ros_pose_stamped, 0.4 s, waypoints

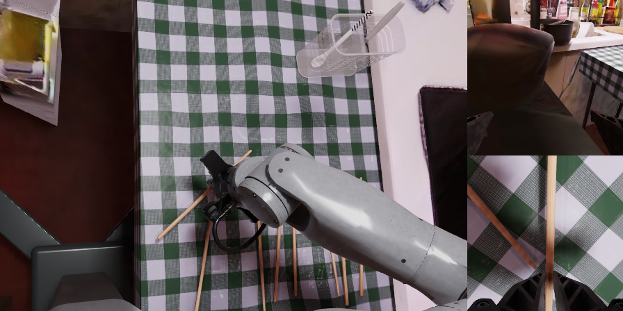R 216 -226 33, 9 9 -99, 76 63 13, 5. L 244 398 178, 88 -37 -30, -38 -92 3, 83. Camera 150 14 857, 14 -32 -94, -6 -95 31
right_pose: {position: {x: 0.2159, y: -0.2257, z: 0.0334}, orientation: {x: 0.423, y: 0.904, z: 0.060, w: 0.023}}
right_gripper: {position: 0.0048}
left_pose: {position: {x: 0.2443, y: 0.3976, z: 0.1782}, orientation: {x: 0.794, y: -0.147, z: 0.576, w: 0.127}}
left_gripper: {position: 0.0826}

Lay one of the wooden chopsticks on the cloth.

right_pose: {position: {x: 0.2792, y: -0.1917, z: 0.0438}, orientation: {x: 0.626, y: 0.776, z: 0.070, w: -0.013}}
right_gripper: {position: 0.0000}
